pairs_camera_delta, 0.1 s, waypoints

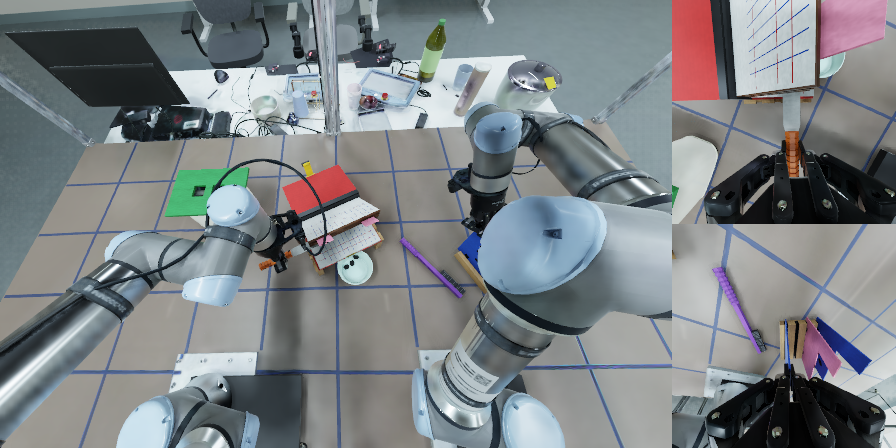R 411 26 650, 31 70 65, 87 -48 9, 3. L -156 95 666, 6 41 91, 43 81 -39, 21. Camera 810, -5 -42 -91

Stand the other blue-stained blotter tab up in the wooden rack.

R: position x=+3 y=+4 z=+1 rotation rx=+0.7 ry=-0.1 rz=-0.1 grip=-3 | L: position x=+1 y=+0 z=+0 grip=-20
